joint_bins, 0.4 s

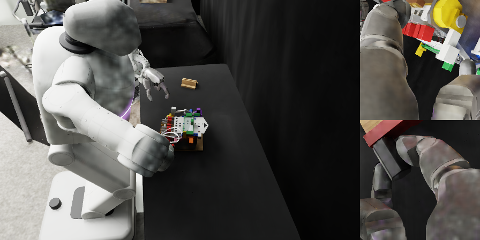R joints 111 -42 -69 112 95 -19 -16, 256 -89 67, 38 82 -43, 86 -14 50, 15, tips -42 -83 194, -41 -106 195, -24 -78 97, -5 -82 91, 16 -87 80. L joints 38 -78 3 110 -95 -40 13, 269 208 131, 9 -64 -77, 98 -6 17, 67, tips -54 57 200, -52 136 200, -25 77 99, -5 79 94, 14 83 85. Camera 259 -829 1058, 8 68 -73, 99 -12 0

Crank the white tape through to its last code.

118 134 132 112 127 131 121 0 128 128 128 128 128 128 128 128 128 128 128 128 128 128 128 128 128 128 128 128 128 128 189 128 128 128 128 128 128 128 128 128 128 128 128 128 128 128
